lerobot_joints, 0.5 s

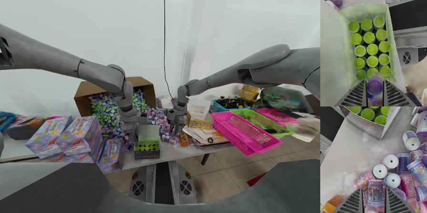R joints 21 -26 -134 -81 38 -1 57, 254 -85 76, -12 17 -98, 83 55 0, 38. L joints -39 50 130 -133 -56 59 -33, 138 169 141, 5 -3 -100, -100 6 -5, 27. Base. Camera -241 24 603, 86 -1 -50, -1 -100 0
{"right_j1.pos": 21.4, "right_j2.pos": -25.9, "right_j3.pos": -133.6, "right_j4.pos": -80.9, "right_j5.pos": 38.0, "right_j6.pos": -1.4, "right_j7.pos": 56.9, "right_grip.pos": 32, "left_j1.pos": -38.8, "left_j2.pos": 50.4, "left_j3.pos": 130.1, "left_j4.pos": -133.1, "left_j5.pos": -56.5, "left_j6.pos": 58.6, "left_j7.pos": -33.5, "left_grip.pos": 23, "forward.pos": 0.0, "left.pos": 0.0, "turn_left.pos": 0.0}

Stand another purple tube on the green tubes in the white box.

{"right_j1.pos": 20.3, "right_j2.pos": -25.5, "right_j3.pos": -133.8, "right_j4.pos": -80.0, "right_j5.pos": 37.7, "right_j6.pos": -1.1, "right_j7.pos": 56.2, "right_grip.pos": 32, "left_j1.pos": -37.7, "left_j2.pos": 50.8, "left_j3.pos": 130.5, "left_j4.pos": -133.2, "left_j5.pos": -56.2, "left_j6.pos": 58.2, "left_j7.pos": -32.2, "left_grip.pos": 20, "forward.pos": 0.0, "left.pos": 0.0, "turn_left.pos": 0.0}
